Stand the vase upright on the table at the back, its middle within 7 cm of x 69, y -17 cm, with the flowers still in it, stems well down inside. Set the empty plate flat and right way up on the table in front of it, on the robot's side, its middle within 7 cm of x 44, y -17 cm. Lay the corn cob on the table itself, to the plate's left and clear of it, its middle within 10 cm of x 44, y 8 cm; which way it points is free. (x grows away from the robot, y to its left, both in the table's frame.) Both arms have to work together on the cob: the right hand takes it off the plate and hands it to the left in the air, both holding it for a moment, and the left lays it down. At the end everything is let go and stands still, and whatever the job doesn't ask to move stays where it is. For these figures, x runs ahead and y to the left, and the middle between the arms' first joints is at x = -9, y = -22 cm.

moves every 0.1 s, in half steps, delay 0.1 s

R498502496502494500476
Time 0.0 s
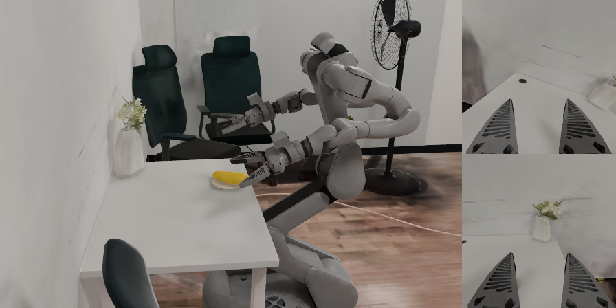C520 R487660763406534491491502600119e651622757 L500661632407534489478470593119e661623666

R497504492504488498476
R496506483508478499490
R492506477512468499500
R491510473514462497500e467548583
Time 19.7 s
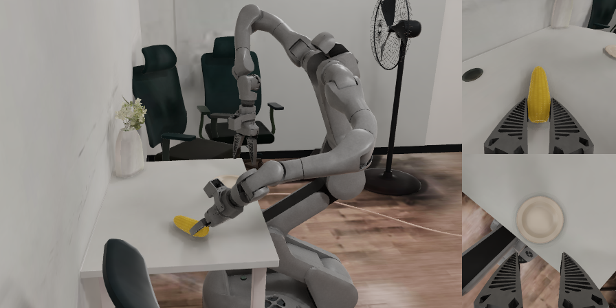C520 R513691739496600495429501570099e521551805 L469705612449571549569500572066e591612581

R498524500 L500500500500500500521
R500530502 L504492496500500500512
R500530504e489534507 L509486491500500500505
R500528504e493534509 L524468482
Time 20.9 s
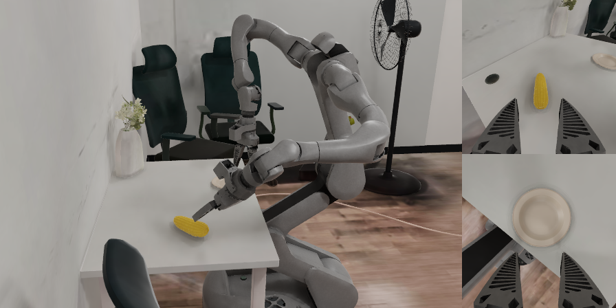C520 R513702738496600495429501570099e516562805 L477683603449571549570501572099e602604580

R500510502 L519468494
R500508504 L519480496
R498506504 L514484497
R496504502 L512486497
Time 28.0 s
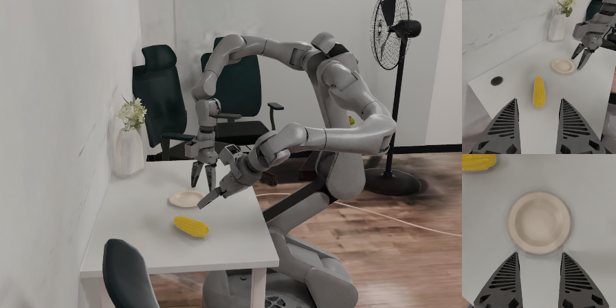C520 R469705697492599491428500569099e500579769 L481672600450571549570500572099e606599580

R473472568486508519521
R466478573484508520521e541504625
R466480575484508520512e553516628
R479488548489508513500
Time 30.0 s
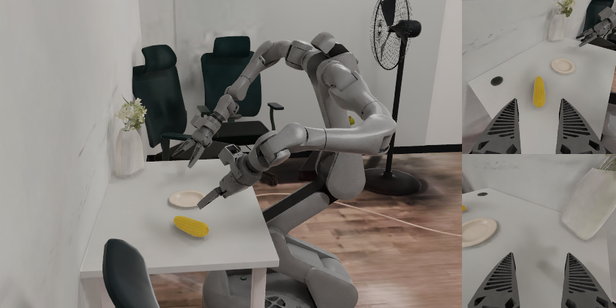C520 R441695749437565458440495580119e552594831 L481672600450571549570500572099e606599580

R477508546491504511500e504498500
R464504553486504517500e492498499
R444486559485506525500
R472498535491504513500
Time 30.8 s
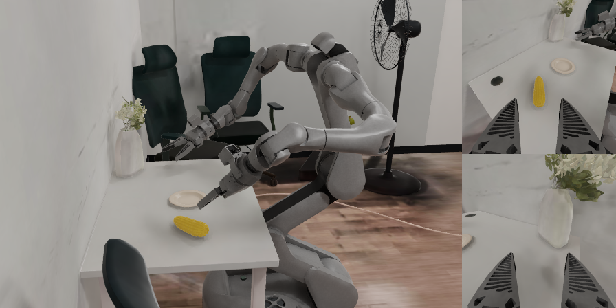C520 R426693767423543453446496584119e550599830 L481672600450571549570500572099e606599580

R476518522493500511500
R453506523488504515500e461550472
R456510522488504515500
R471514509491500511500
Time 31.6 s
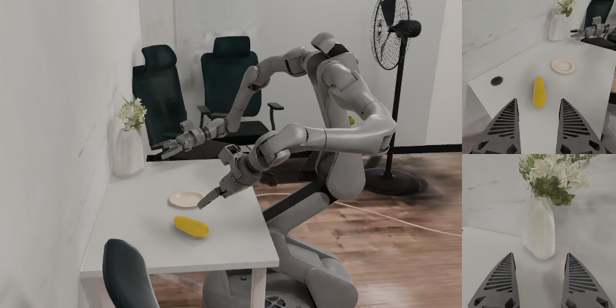C520 R410694775415522451450499587119e539616820 L481672600450571549570500572099e606599580

R486506499498502504500
R486500501
R492504499
R490500503498500502500
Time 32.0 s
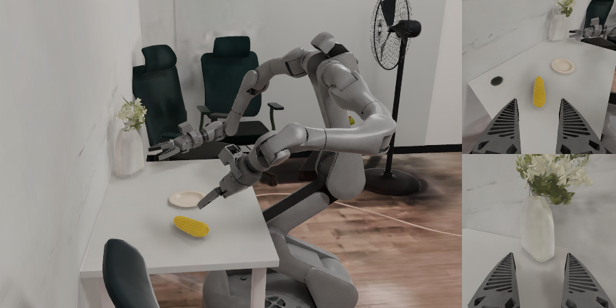C520 R407695774415519451450500587119e538620817 L481672600450571549570500572099e606599580

R490502501e501518490
R492506499
R498508500
R500504500
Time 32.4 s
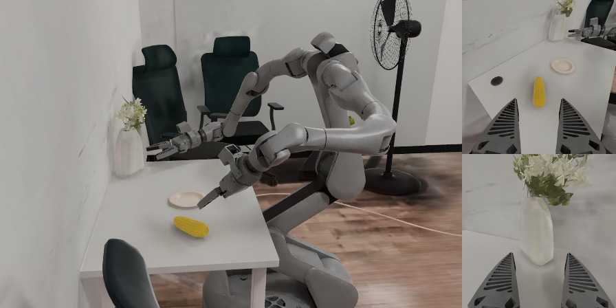C520 R405694774415518451450500587119e538623815 L481672600450571549570500572099e606599580

hold
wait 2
R485502492
R470504483
R453504469
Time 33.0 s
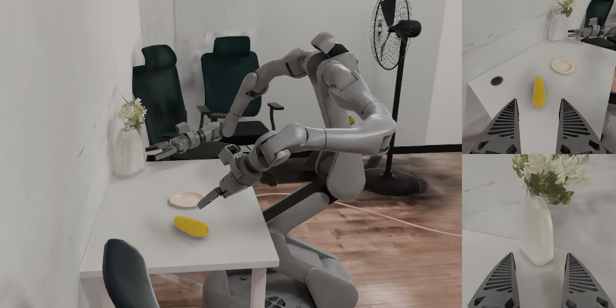C520 R403695773414518451450500587119e537624814 L481672600450571549570500572099e606599580

R449506465
R455506465
R465508472
R480506484
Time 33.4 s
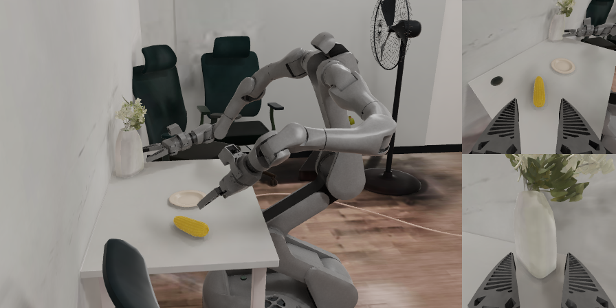C520 R393695768414518451450500587119e532629807 L481672600450571549570500572099e606599580

R483506486
R481502488
R481502486
R485502490e498522476
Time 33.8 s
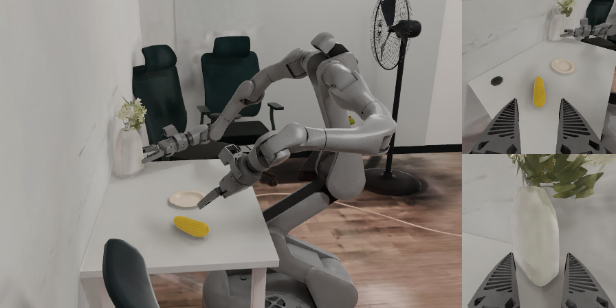C520 R389695765415518451450500587119e531632802 L481672600450571549570500572099e606599580

R489504493
R496514496
R493508491
R489500493
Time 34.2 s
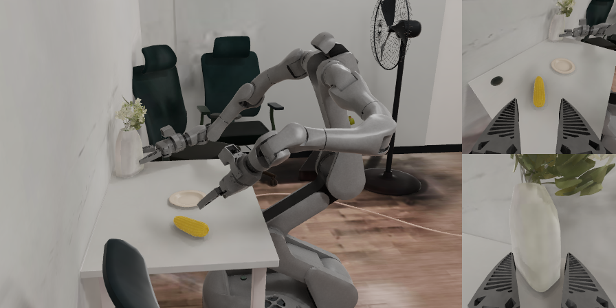C520 R387696764415518451450500587119e530635798 L481672600450571549570500572099e606599580

R494502495
R496502496
R496500498
R498500498500502502460
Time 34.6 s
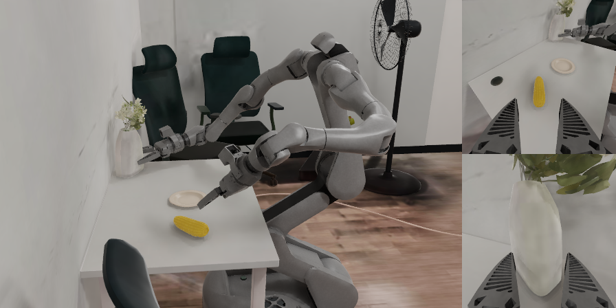C520 R385696763415518451450500587119e530637795 L481672600450571549570500572099e606599580

R498500500500502502460
R498498502500500500460
R500498502500500500460
R500498502500500500460
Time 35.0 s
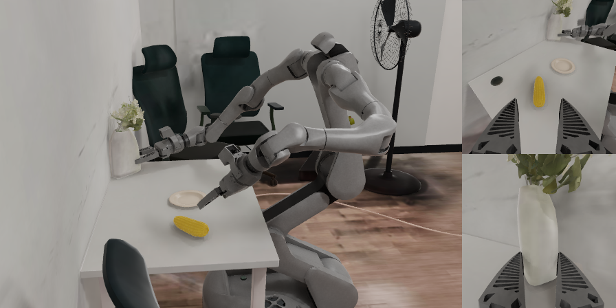C520 R385696762414517451451500587081e530637794 L481672600450571549570500572099e606599580

R498498502500500500460
R498498502500500500460
hold
hold
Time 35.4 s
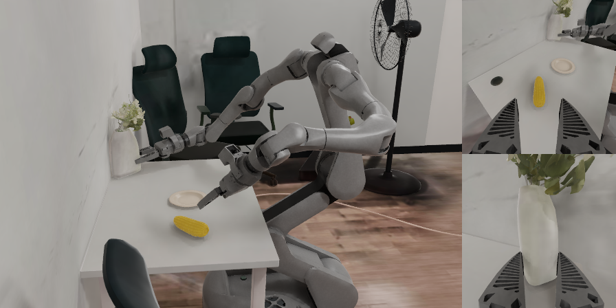C520 R385696763415518451450500587081e530637794 L481672600450571549570500572099e606599580

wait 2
R505492490
R512486481
R522476458
R524468444
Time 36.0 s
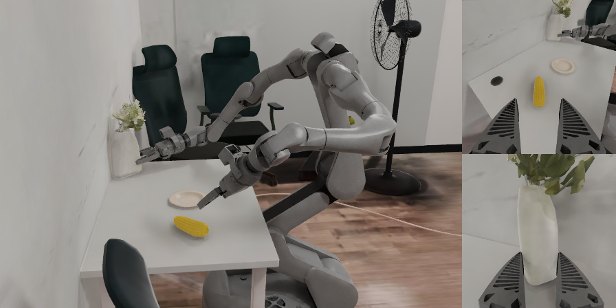C520 R387696759414519452451500587081e529633799 L481672600450571549570500572099e606599580

R517466451
R509466453
R512472443
R515476435
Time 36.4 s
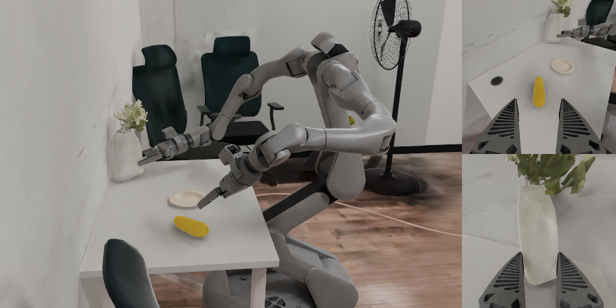C520 R391694749414519452451500587080e528625805 L481672600450571549570500572099e606599580

R511474437e498496500
R513478433e496500496
R518492440
R516498439
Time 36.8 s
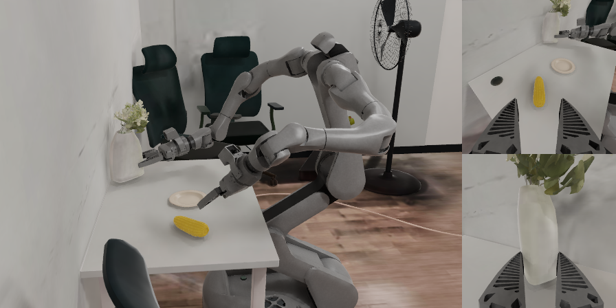C520 R394691736414518452451500587080e526623805 L481672600450571549570500572099e606599580

R516488425
R515488429
R516490427
R516492425
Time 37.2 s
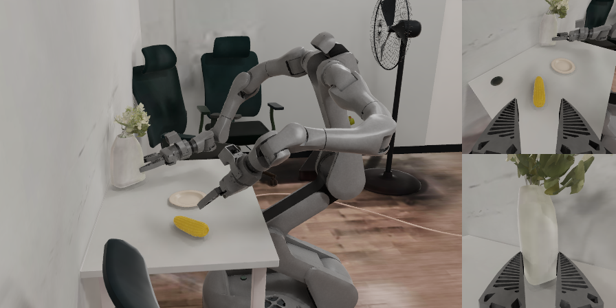C520 R397691724414518452452500587080e524623802 L481672600450571549570500572099e606599580

R518494427e496516479
R516494427e498520478
R517504429
R521506432
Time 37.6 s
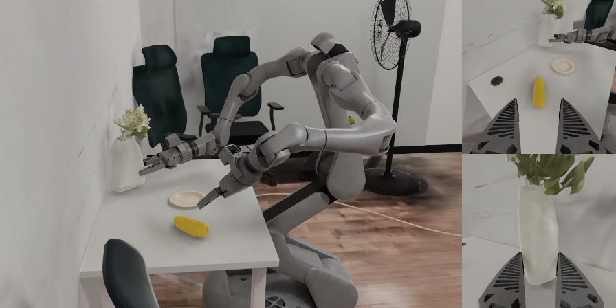C520 R399691712414518452451499587080e522626798 L481672600450571549570500572099e606599580

R518498425
R516498425
R516500427
R512502439e503526468
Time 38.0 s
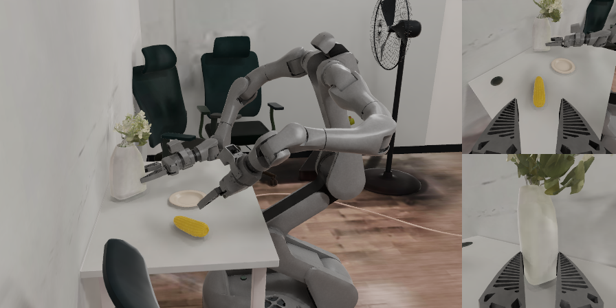C520 R403692699414519452451500587080e521628792 L481672600450571549570500572099e606599580

R511504451e507526471
R514514465
R509510471
R505498472
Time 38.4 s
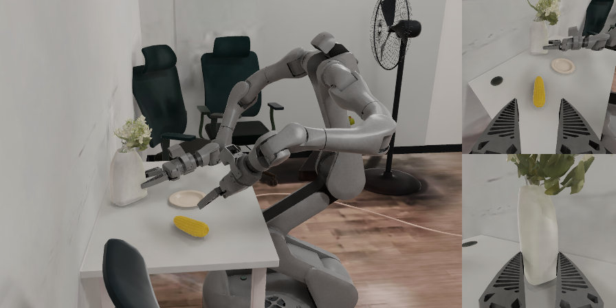C520 R404695690414519452451500587080e521632787 L481672600450571549570500572099e606599580

R504498476
R504496484
R503498486
R501498488
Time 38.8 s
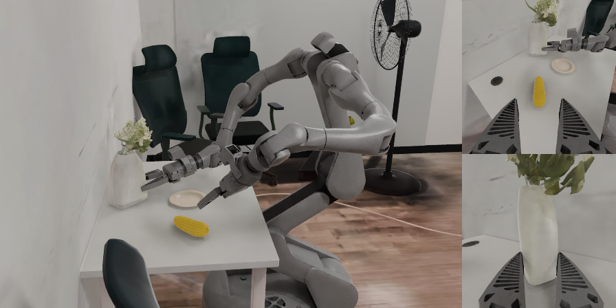C520 R405696687414519452451500587080e521634784 L481672600450571549570500572099e606599580

R502498484
R502498484
R503500486
R505500492
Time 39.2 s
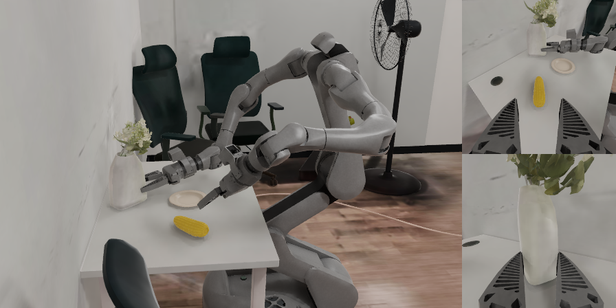C520 R405696685414518452451500587080e521635782 L481672600450571549570500572099e606599580

R505498494
R504498496
R504498496
R504498496
R502498496
hold
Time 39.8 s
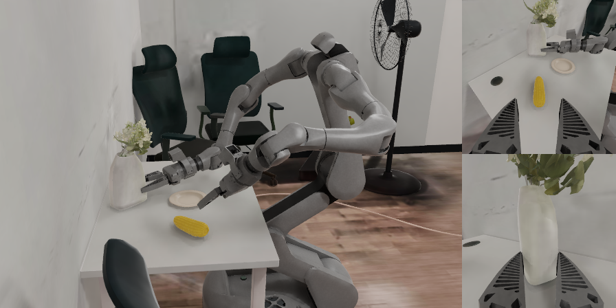C520 R405696685414518452451500587080e521635782 L481672600450571549570500572099e606599580

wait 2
R500500498500500500540
R500500500500500500540
R500500500500500500536
R500502502500500500509
